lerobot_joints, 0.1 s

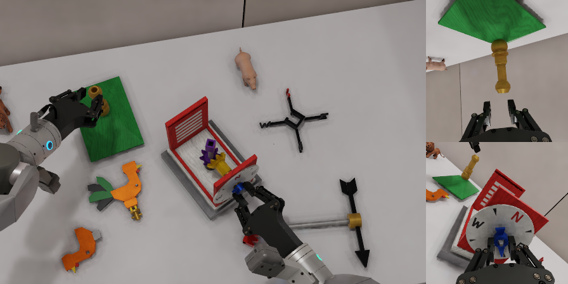R joints 47 34 -113 -77 24 -17 -57, 487 -63 93, 89 46 -3, 38 -69 62, 21. L joints -72 37 101 -54 95 -6 12, 687 187 155, 71 -45 -54, 53 85 0, 27. Camera 183 39 1065, 39 -6 -92, -15 -99 0
{"right_j1.pos": 46.8, "right_j2.pos": 33.5, "right_j3.pos": -112.7, "right_j4.pos": -76.5, "right_j5.pos": 24.5, "right_j6.pos": -17.2, "right_j7.pos": -57.2, "right_grip.pos": 28, "left_j1.pos": -72.4, "left_j2.pos": 36.9, "left_j3.pos": 101.4, "left_j4.pos": -54.1, "left_j5.pos": 94.9, "left_j6.pos": -5.6, "left_j7.pos": 11.5, "left_grip.pos": 37}

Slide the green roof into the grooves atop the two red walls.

{"right_j1.pos": 46.8, "right_j2.pos": 33.5, "right_j3.pos": -112.7, "right_j4.pos": -76.5, "right_j5.pos": 24.5, "right_j6.pos": -17.2, "right_j7.pos": -57.1, "right_grip.pos": 5, "left_j1.pos": -71.4, "left_j2.pos": 35.0, "left_j3.pos": 101.5, "left_j4.pos": -48.8, "left_j5.pos": 95.2, "left_j6.pos": -4.1, "left_j7.pos": 15.0, "left_grip.pos": 37}
